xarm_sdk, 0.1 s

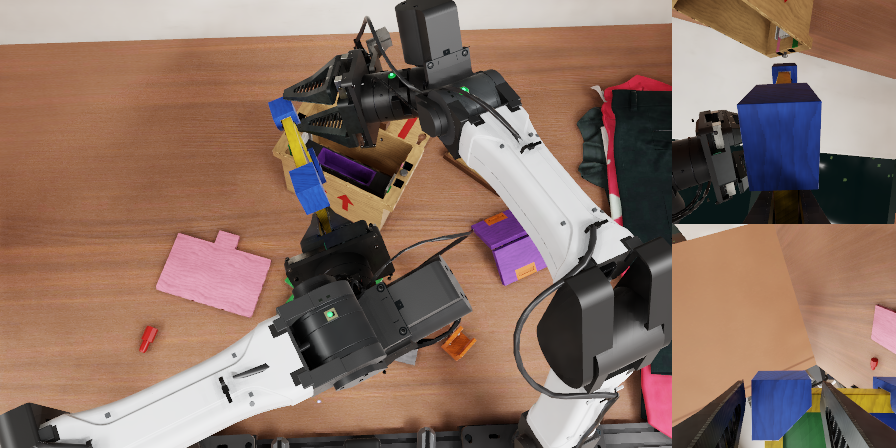R 409 62 292, 11 93 -34, -33 -29 -90, 46. L 260 36 302, 88 19 -44, -30 94 -19, 12. Camera 24 31 896, 36 -1 -93, -4 -100 0
right.set_servo_cartesian([408.6, 61.6, 292.4, -110.9, 16.1, -12.8])
right.set_gripper_position(430)
left.set_servo_cartesian([259.9, 36.4, 301.9, -157.1, 61.5, -142.0])
left.set_gripper_position(110)

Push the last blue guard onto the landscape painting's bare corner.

right.set_gripper_position(378)
left.set_gripper_position(0)
